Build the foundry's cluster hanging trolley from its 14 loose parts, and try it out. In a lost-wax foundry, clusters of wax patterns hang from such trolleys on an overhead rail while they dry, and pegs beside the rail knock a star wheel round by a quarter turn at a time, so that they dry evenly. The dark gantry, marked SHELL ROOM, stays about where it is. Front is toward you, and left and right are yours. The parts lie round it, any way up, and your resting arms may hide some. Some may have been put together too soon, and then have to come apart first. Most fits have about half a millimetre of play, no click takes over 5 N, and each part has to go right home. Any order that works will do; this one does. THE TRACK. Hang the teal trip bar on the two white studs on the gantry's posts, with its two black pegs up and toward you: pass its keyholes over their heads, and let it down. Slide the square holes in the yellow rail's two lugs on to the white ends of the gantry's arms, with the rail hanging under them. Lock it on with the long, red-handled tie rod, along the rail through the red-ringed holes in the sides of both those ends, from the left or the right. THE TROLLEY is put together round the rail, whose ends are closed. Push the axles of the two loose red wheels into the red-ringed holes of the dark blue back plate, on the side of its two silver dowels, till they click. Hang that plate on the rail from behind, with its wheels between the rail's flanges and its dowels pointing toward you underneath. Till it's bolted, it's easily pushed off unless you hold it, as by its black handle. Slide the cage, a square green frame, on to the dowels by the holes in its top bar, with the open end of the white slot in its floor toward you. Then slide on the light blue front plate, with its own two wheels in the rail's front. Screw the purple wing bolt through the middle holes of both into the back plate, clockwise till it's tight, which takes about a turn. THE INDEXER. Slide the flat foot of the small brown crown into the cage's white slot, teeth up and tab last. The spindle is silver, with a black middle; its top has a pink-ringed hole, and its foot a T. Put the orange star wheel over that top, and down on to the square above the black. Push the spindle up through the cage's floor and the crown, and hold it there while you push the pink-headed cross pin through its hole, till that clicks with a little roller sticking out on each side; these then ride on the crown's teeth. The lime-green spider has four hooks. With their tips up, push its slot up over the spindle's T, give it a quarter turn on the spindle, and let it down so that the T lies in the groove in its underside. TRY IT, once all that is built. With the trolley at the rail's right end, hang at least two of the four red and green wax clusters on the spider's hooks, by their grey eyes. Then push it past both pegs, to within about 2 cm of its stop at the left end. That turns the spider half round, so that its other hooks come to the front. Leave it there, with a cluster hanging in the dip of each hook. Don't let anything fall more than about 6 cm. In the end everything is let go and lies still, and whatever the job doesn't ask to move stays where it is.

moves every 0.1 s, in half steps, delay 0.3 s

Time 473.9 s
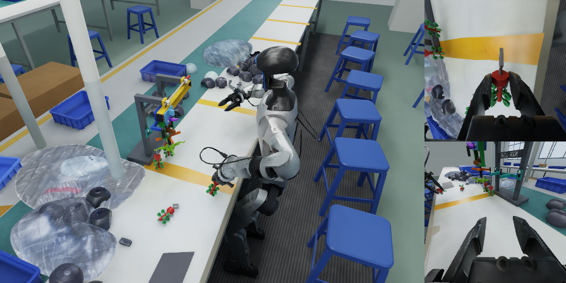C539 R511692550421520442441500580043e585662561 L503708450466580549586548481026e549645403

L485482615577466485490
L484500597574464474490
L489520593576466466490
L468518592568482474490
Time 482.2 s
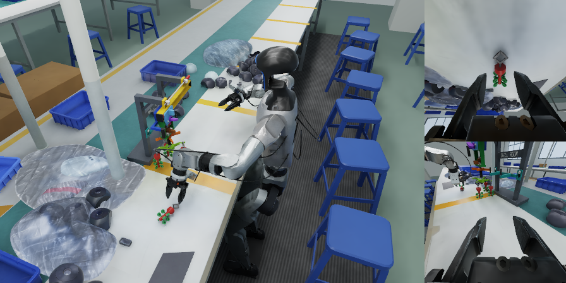C539 R511692550421520442441500580043e585662561 L465714425478592469582501443044e516660418

L496496497
hold
hold
hold
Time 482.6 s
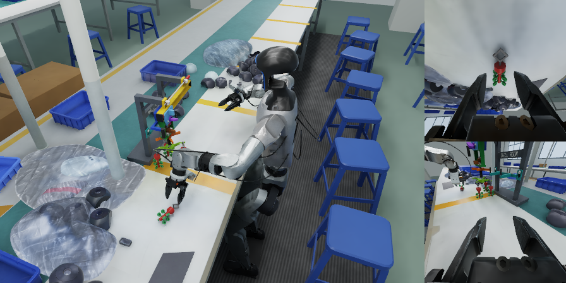C539 R511692550421520442441500580043e585662561 L464713424477592468583501444044e515660418

hold
L497512492
L493524481498498500500
L490540474
L492550475
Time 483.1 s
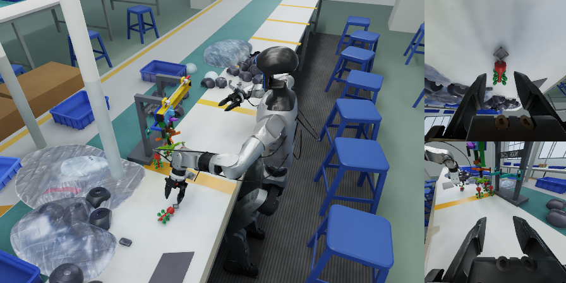C539 R511692550421520442441500580043e585662561 L464713424477592468583501444044e515660418

L497544481
L498536484
L502522488
L503514492
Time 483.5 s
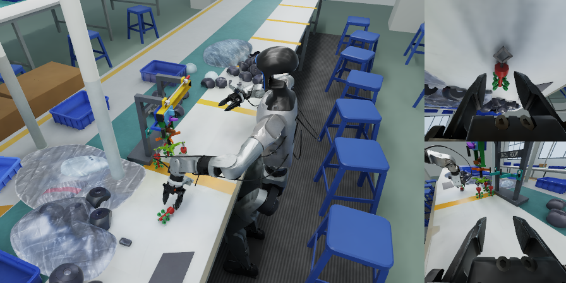C539 R511692550421520442441500580043e585662561 L462719420477592468584502446044e514662420

L505508495496502497460
L505506497496502497460
L504506499498502498470
L504506499498500498475
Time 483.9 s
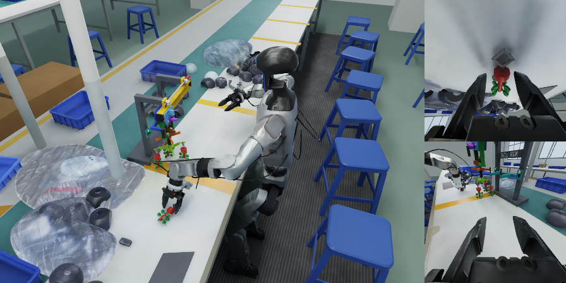C539 R511692550421520442441500580043e585662561 L461721419477592467584502446037e514664420

L504506501498500498475
L504506501498500498476
L504506501
L504504501
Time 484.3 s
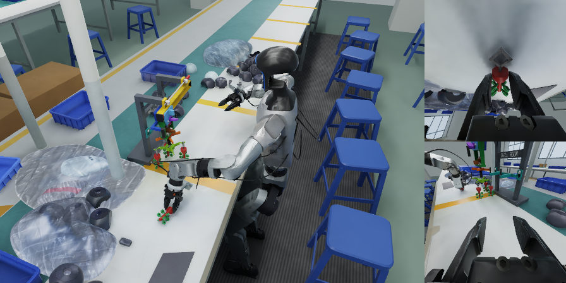C539 R511692550421520442441500580043e585662561 L461721419477592467584501445026e514664420

L504504501
L504506501
L504506501
L504504501
L504504501
L504504501
L502492500
L502480500
L501456510510496501490
L497432520521492505490
L499434548546482507490
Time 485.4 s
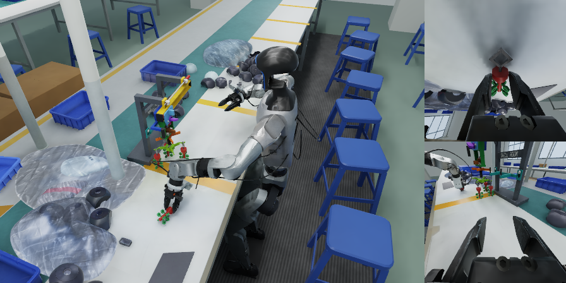C539 R511692550421520442441500580043e585662561 L462721419478591466584500445026e514663420

L502444569564476507490
L506454582576470507490
L506452582577468509490
L502450581580468507490
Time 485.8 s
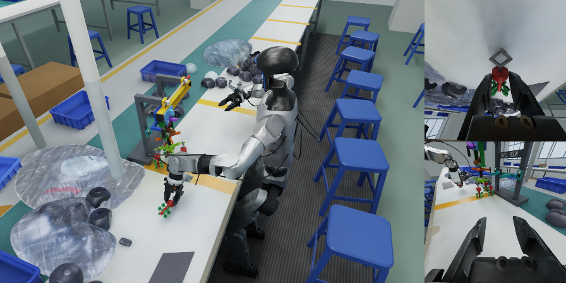C539 R511692550421520442441500580043e585662561 L463713423479595478587508450026e516660417

L501450579580468507490
L497456566580470504490
L494462556579474499490
L487466547581476500490
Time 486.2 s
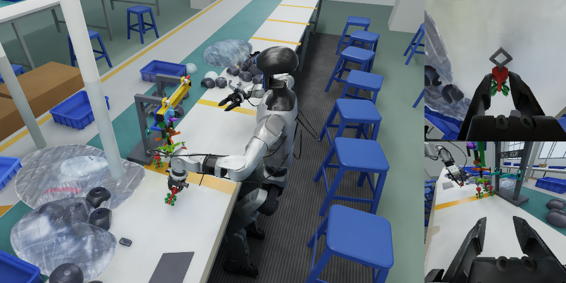C539 R511692550421520442441500580044e585662561 L466709435479597515594525475026e520659414

L488470543581476498490
L490470541581476498490
L490466539581474498490
L494468540579474495490
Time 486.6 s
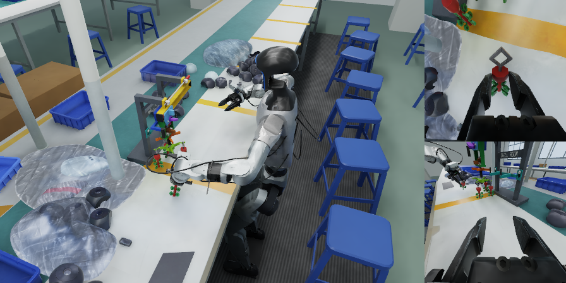C539 R511692550421520442441500580044e585662561 L467707444477583551597526502026e523663412

L496468542579474495490
L490472553569478496490
L485474561561482497490
L480478558536488499490
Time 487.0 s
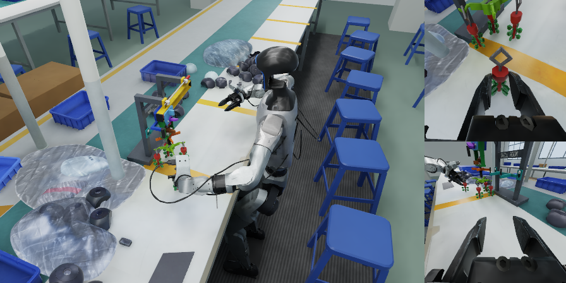C539 R511692550421520442441500580044e585662561 L468706451471554579596512526026e526671414

L477480547518494503490
L484482528506498503490
L493488517
L497492504
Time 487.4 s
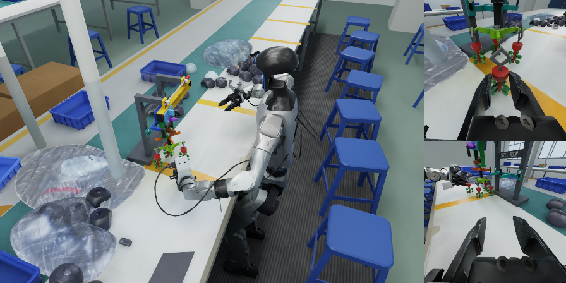C539 R511692550421520442441500580044e585662561 L466704461464529589593499538026e528679417

L497490504
L497490504
L497490504
L498492502
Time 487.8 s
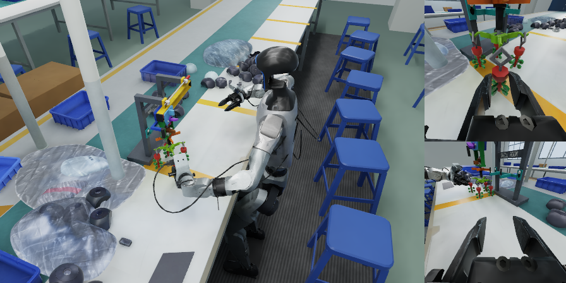C539 R511692550421520442441500580044e585662561 L464703464463528589592499538026e527679418

L500494502
L498494500
L498496500
hold
hold
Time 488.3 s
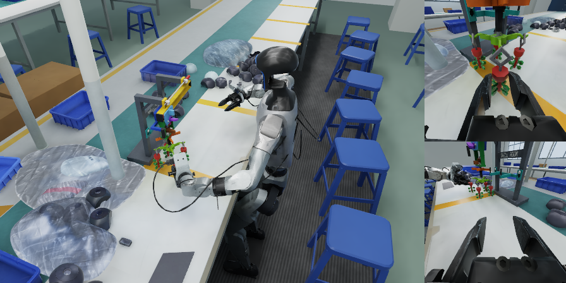C539 R511692550421520442441500580044e585662561 L464703465464528589593500538026e527679418

hold
hold
L497494508501498504490
L496490516503498507490
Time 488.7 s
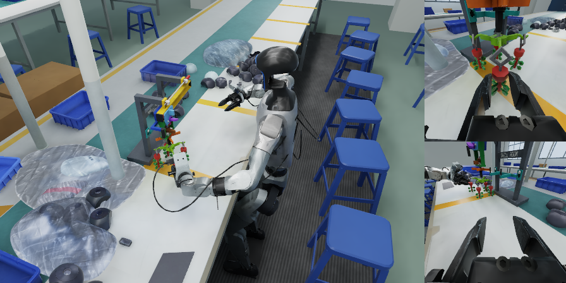C539 R511692550421520442441500580044e585662561 L464702464463528589592499538026e526679419

L495492521503500505490
L495500521
L495506520
L497514518
L500518516
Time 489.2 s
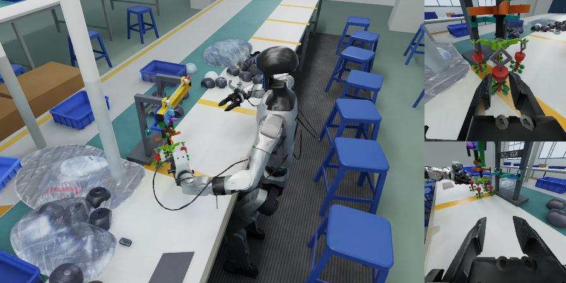C539 R511692550421520442441500580044e585662561 L463700467462524589592502539026e526679419

L498518516
L500520514
L500518512
L503514508
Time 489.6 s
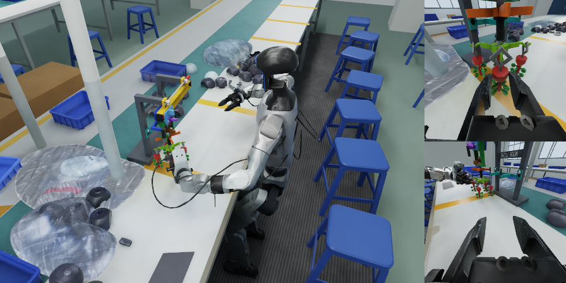C539 R511692550421520442441500580044e585662561 L462701469462524589592501539026e525680421

L501510504
L503508505
L503506505
L505506507
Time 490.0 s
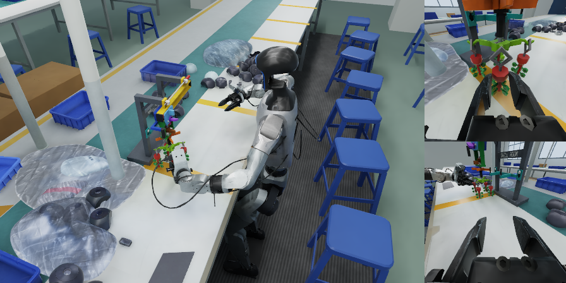C539 R511692550421520442441500580044e585662561 L461703470462524589592501539026e524681422

L505506507
L503504505
L502502502
hold
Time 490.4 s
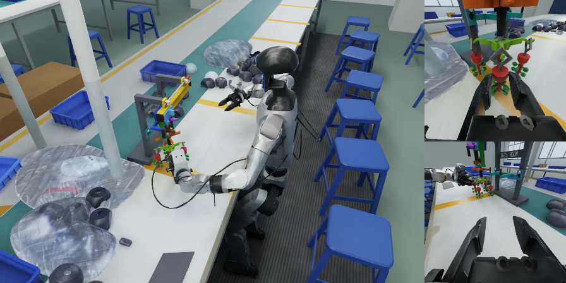C539 R511692550421520442441500580044e585662561 L461703470462525589592501539026e524681422

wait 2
L500504500
L498506500
L498508500
L498510498
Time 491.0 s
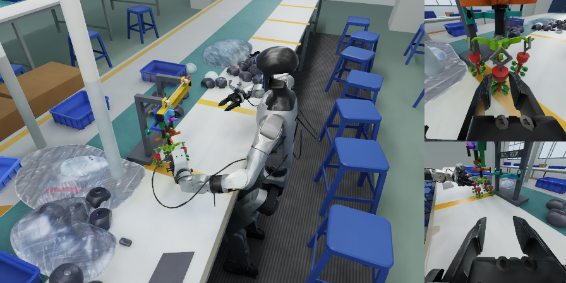C539 R511692550421520442441500580044e585662561 L462703471462525589592501539026e524681422

L500508498500500498520
L500504498500500498520
L500502498500500498517
hold
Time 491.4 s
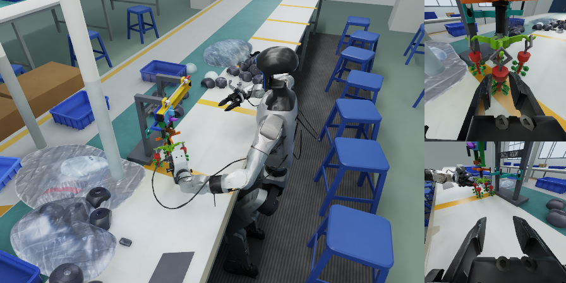C539 R511692550421520442441500580044e585662561 L461704471462525589592501539026e524681423

hold
hold
hold
hold
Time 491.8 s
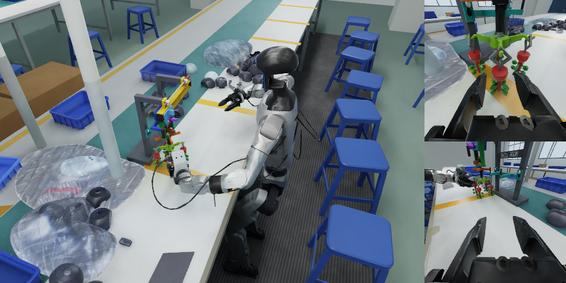C539 R511692550421520442441500580044e585662561 L461705471462525589592501539044e524681423

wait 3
L506496485
L512492469
L522484449
L525474439
L526468429
L527464425
L519468436
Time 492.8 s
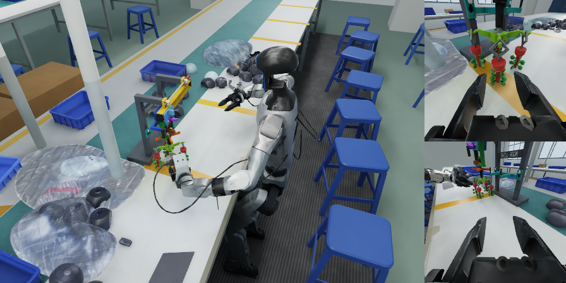C539 R511692550421520442441500580044e585662561 L464705465463527589592499539044e526680420

L515474450
L506484471
L502492484
L499494492
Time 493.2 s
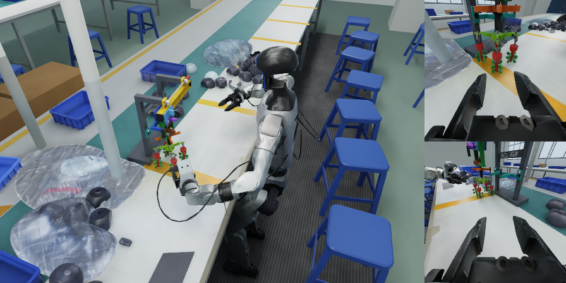C539 R511692550421520442441500580044e585662561 L469700453463526589592499538044e531677414

L499496492
L499498494
L499498494
L499498496
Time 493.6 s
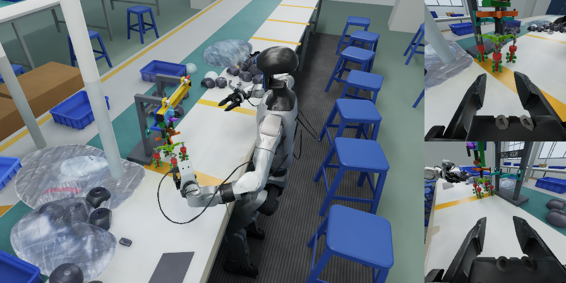C539 R511692550421520442441500580044e585662561 L470699451463525589592500538044e532676413

L499500496
hold
hold
hold
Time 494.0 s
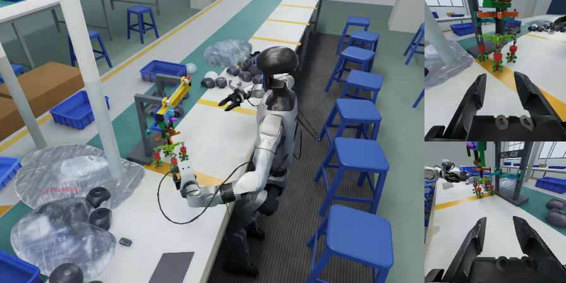C539 R511692550421520442441500580044e585662561 L470699451462525589592500539044e532676413

hold
hold
hold
hold
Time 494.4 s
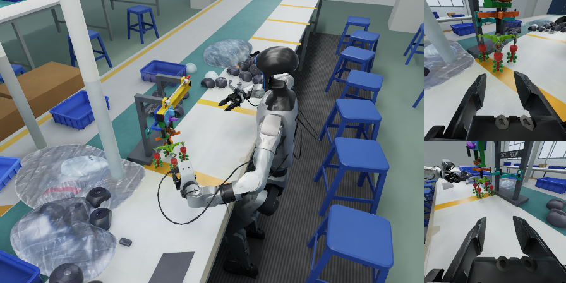C539 R511692550421520442441500580044e585662561 L469699451462525589592500539044e532676413

hold
hold
hold
hold
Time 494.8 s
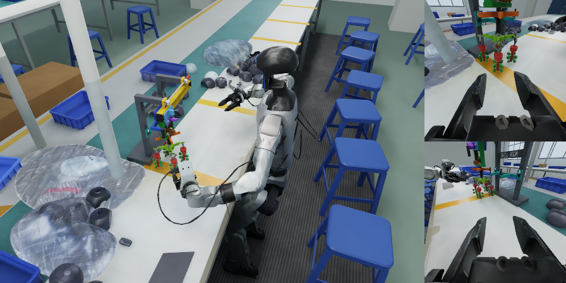C539 R511692550421520442441500580044e585662561 L469699451462525589592500539044e532676413

hold
hold
hold
hold
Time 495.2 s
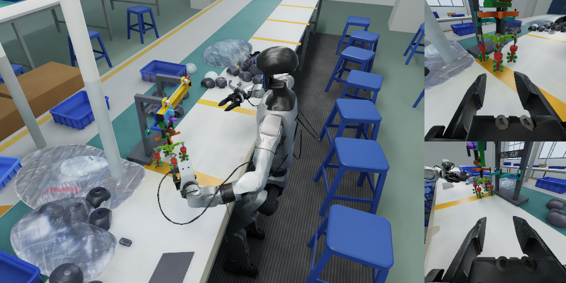C539 R511692550421520442441500580044e585662561 L469699451462525589592500539044e532676413

done
